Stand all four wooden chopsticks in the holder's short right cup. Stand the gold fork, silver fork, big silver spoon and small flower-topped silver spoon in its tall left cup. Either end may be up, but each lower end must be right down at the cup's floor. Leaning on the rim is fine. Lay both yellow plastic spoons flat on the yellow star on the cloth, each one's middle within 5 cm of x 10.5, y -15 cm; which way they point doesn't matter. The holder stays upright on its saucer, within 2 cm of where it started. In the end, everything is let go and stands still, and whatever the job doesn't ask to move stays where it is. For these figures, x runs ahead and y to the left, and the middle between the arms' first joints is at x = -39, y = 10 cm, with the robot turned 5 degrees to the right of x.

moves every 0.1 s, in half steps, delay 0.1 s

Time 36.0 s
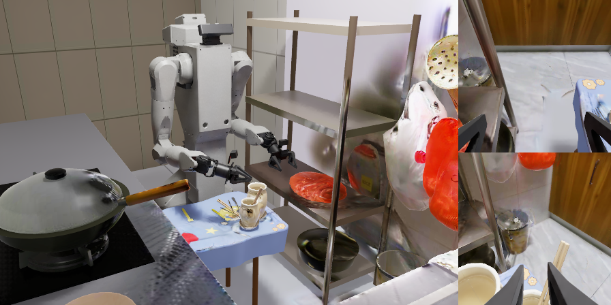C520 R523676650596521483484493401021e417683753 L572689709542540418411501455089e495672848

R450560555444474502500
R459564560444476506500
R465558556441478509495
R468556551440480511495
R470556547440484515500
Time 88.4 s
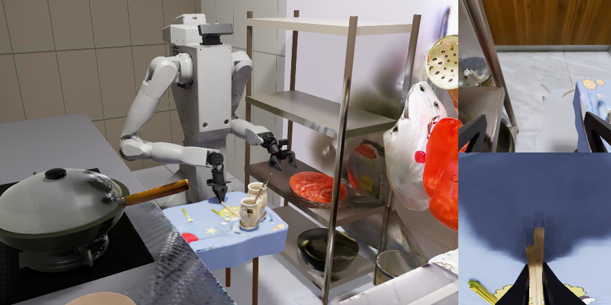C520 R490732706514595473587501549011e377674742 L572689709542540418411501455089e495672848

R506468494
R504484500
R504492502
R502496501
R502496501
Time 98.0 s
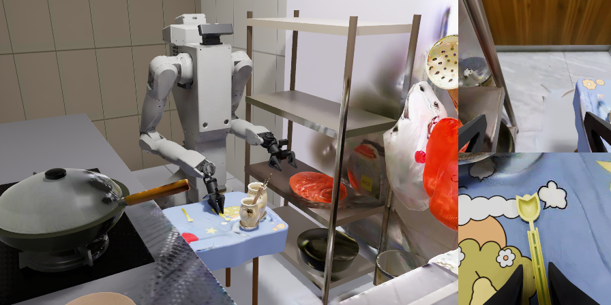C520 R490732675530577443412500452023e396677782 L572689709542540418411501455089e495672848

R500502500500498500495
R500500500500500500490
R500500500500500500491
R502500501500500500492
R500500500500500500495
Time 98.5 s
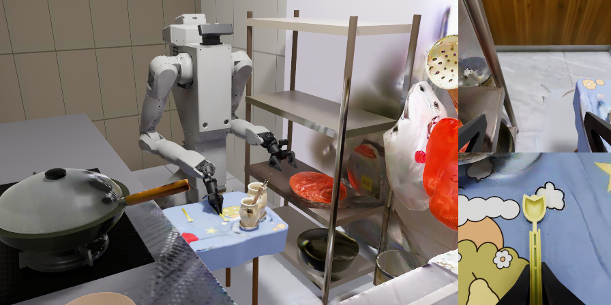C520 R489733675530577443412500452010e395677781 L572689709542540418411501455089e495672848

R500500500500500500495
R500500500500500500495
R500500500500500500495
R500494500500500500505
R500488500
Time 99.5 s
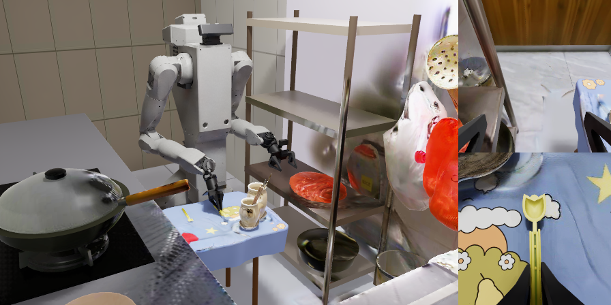C520 R490727674531576443412499452009e395677781 L572689709542540418411501455089e495672848

R498500504e489500492
hold
hold
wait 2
R498490490
R497482480
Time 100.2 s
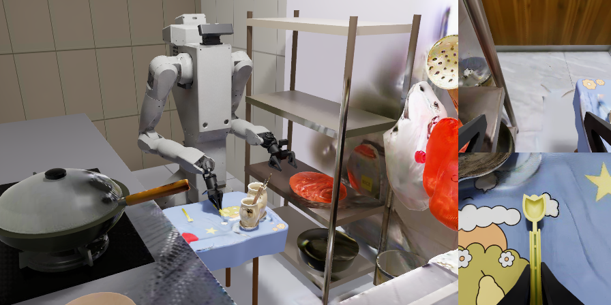C520 R489727675530577444412499452010e394677779 L572689709542540418411501455089e495672848

R494484440496498498500
R488488403493498496500e488514421
R475494369492500498500e488514396
R466502357
R470520391501502503500
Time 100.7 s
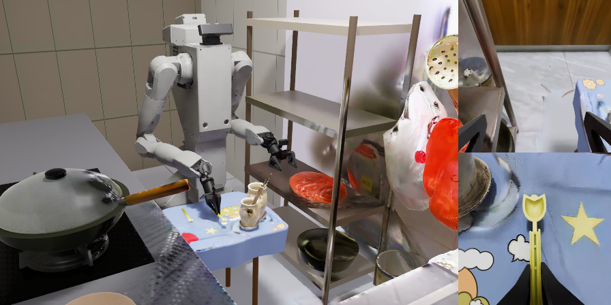C520 R487725656533575442413500451009e393679767 L572689709542540418411501455089e495672848

R481536429506502506500
R495542475507500504500
R502540501e487498477
R501524507e483496486
R496508503
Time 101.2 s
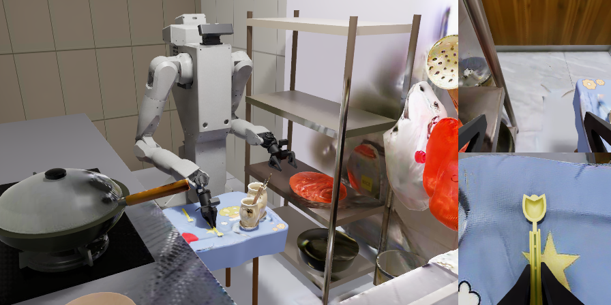C520 R484732643530577443412500453009e394680754 L572689709542540418411501455089e495672848

R495500497
hold
hold
R500502500500500500515
R500500500500500500515
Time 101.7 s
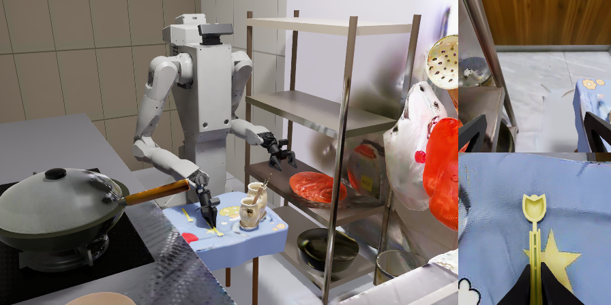C520 R483732643530577443412499452011e393680753 L572689709542540418411501455089e495672848

R500500500500500500510
hold
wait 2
R498490499
R497482501
R484468512498504499500
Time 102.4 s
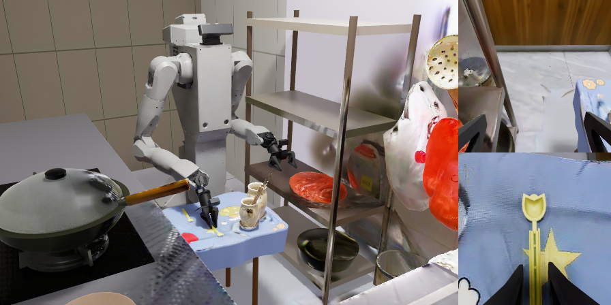C520 R483732643530577444412499452023e392680754 L572689709542540418411501455089e495672848

R475456521497506496500
R455464546499506497500e447484540
R442474562503506499500e432476547
R425486569504504502500
R420490568504504505500
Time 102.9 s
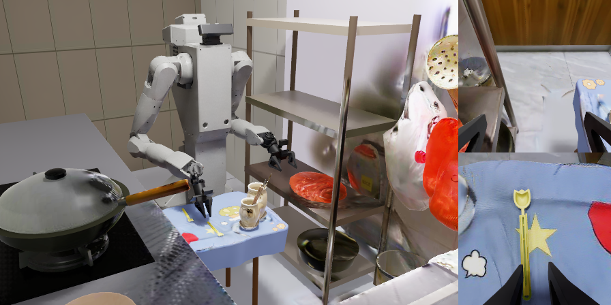C520 R474722651529575441410501457023e383677761 L572689709542540418411501455089e495672848

R425496573505504507500
R428500575505502507500
R431506570504502505500e419452541
R431510565e416446534
R440516552499500502500
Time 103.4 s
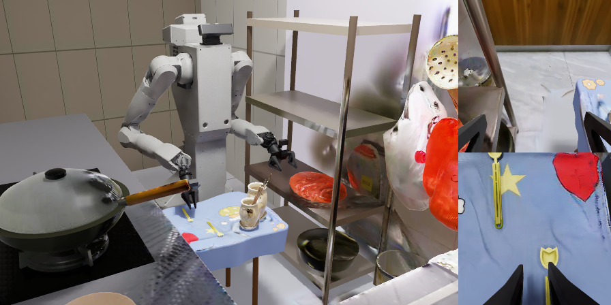C520 R457720667525578442408500460023e368668775 L572689709542540418411501455089e495672848

R450524546497502501500
R472530535
R483530523500500500500
R495514509
R496506503
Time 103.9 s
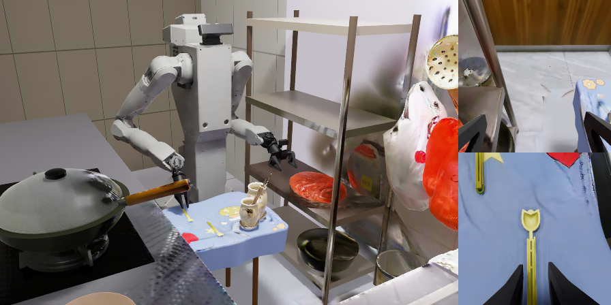C520 R449724674524577441408499461023e359661781 L572689709542540418411501455089e495672848

hold
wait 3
R503506504
R506512506
R509526505501498498500
R507540504501496498500
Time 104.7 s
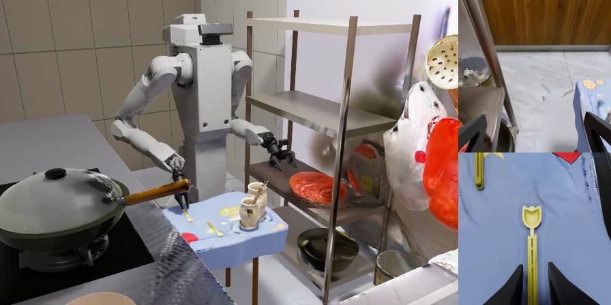C520 R449726675525577441408499461023e359661781 L572689709542540418411501455089e495672848

R504534497
R500522496
R500508496
hold
R501500498500500500495
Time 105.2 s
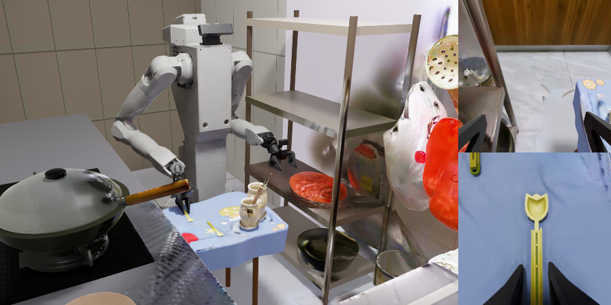C520 R450732675526577441409500459023e360662780 L572689709542540418411501455089e495672848

R501500498500500500495
R501500498500500500490
R500500500500500500491
R500500500500500500493
R500500500500500500495
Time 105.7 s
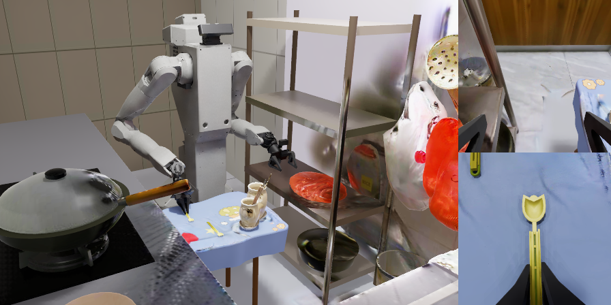C520 R450732675526577441409500459010e360662779 L572689709542540418411501455089e495672848

R500500500500500500495
R500500500500500500495
R500500500500500500505
R500494500
R500490500
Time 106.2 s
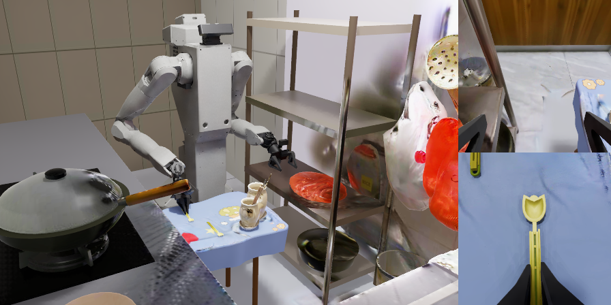C520 R450732675526577441409500459009e360662780 L572689709542540418411501455089e495672848

R499478502
R499468502
R498470499
R496482498
R497492501
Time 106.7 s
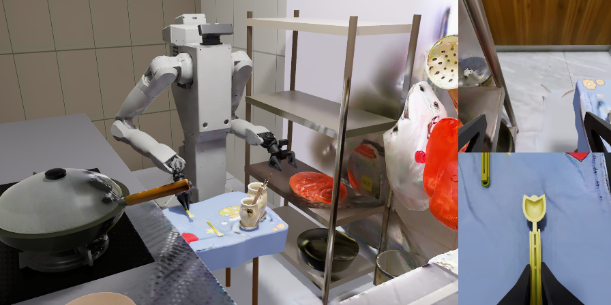C520 R451727675527576441409500459009e359661780 L572689709542540418411501455089e495672848

R496498503
R495500502
R496500500
hold
hold
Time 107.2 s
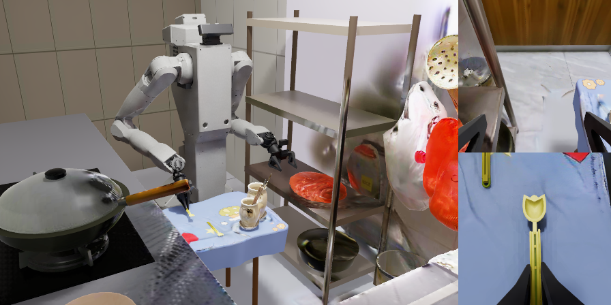C520 R451727675526577441409500459009e359661780 L572689709542540418411501455089e495672848

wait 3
R503494495
R508486489497500501500
R521484468
R535484451495500497500
R549484429493502496500
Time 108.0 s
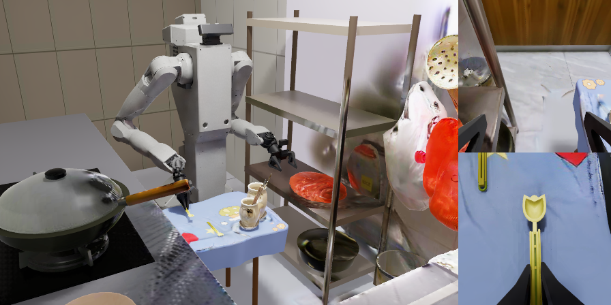C520 R451725672525577441409498459009e361663778 L572689709542540418411501455089e495672848

R557490424494502494500
R559496420494502494500
R558494418494500494500
R556496421
R553496422
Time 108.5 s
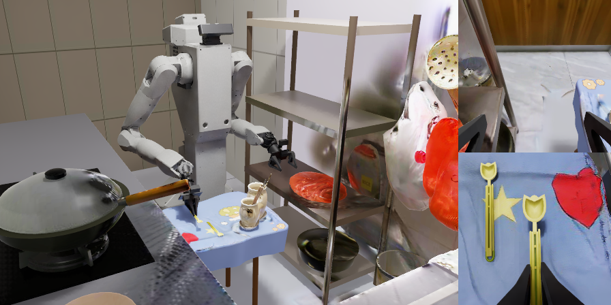C520 R463724654526573437408499460009e372672765 L572689709542540418411501455089e495672848

R549502429503500499500
R548508435508500502500
R538522455508498502500e533512438
R529532470e516504449
R510532485
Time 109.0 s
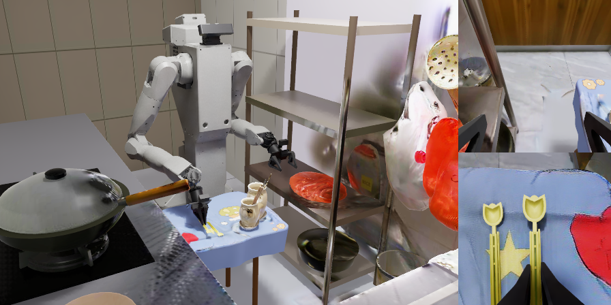C520 R474727640527576441409501459009e384677751 L572689709542540418411501455089e495672848

R496530495
R499514497
R503504499
R505500503
R505498503
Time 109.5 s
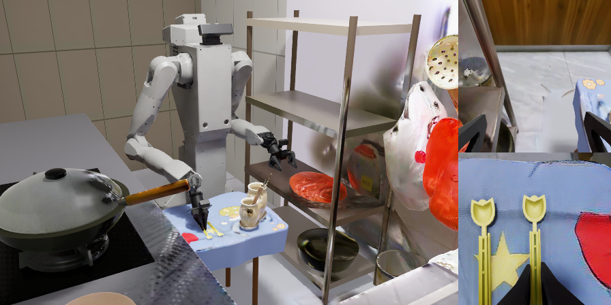C520 R473732638526576441408500460009e384677748 L572689709542540418411501455089e495672848

R504500502
R504500500
hold
hold
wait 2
R500500500502500501518
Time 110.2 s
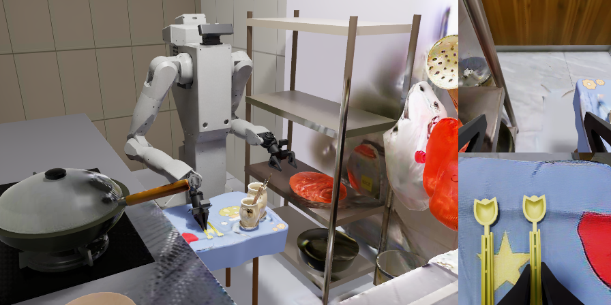C520 R473732639526576441409500459009e384677748 L572689709542540418411501455089e495672848

R500500500502500501518
R501498498500500500512
hold
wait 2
R500488500
R500476500
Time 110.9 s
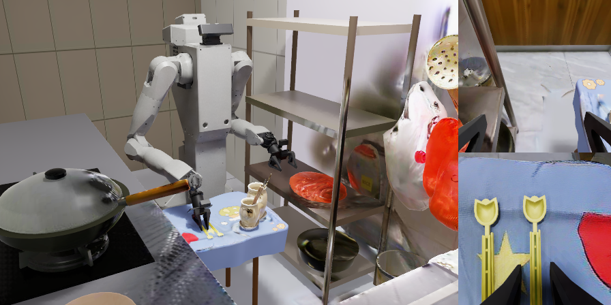C520 R474732639526577441409500459026e384677748 L572689709542540418411501455089e495672848

R499456502492500498500
R499432497483502493500
R496428503474500489500e457484513
R494430503468500487500e450480516
R489432503471500491500
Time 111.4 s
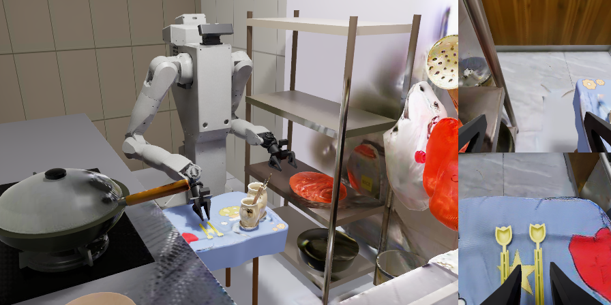C520 R475717637531565431408500460026e380676750 L572689709542540418411501455089e495672848

R494436506477500492500
R500452504488498493500
R497466501495500497500
R496484500
R497496501
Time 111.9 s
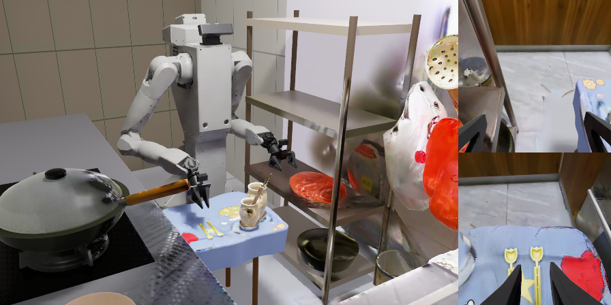C520 R475704638534553422409500459026e374673752 L572689709542540418411501455089e495672848

hold
hold
hold
hold
hold
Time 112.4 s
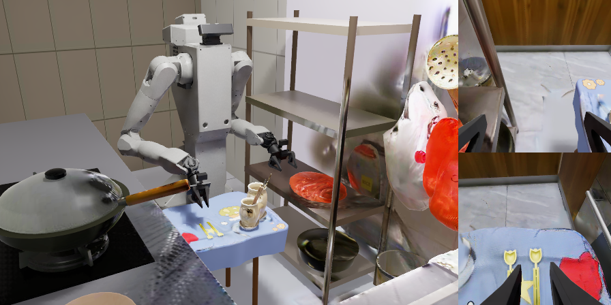C520 R474703638534553422409500460026e374673752 L572689709542540418411501455089e495672848

hold
hold
hold
hold
hold
